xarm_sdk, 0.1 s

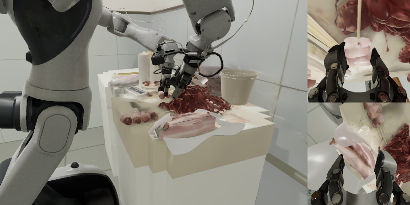R 321 -261 163, -26 39 -88, 49 84 22, 67. L 459 122 25, -11 -5 -99, -14 -99 7, 46. Camera 14 -831 355, 35 87 -34, 93 -37 0
right.set_servo_cartesian([320.5, -260.9, 163.1, 166.0, -24.3, 155.7])
right.set_gripper_position(472)
left.set_servo_cartesian([459.4, 122.2, 25.5, 176.0, 5.7, -8.6])
left.set_gripper_position(321)

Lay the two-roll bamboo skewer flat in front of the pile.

right.set_servo_cartesian([320.3, -261.0, 162.8, 165.9, -24.3, 155.7])
right.set_gripper_position(476)
left.set_servo_cartesian([459.8, 123.3, 26.1, 175.9, 5.8, -8.7])
left.set_gripper_position(210)
